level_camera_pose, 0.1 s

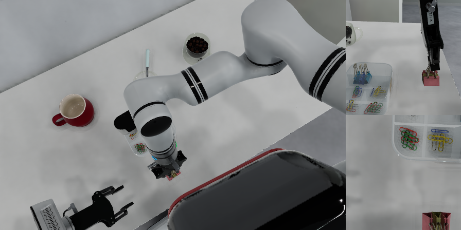R -2 706 79, 12 98 -18, 83 0 56, 15. L -130 710 11, 70 54 46, 55 0 -84, 42. Camera 806, 0 95 32, 100 0 0
R499677270512598482583500556015 L467678253570554546555500416042

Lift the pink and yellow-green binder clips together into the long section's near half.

R500675270512598482583500556000 L467677253570554546555500416042
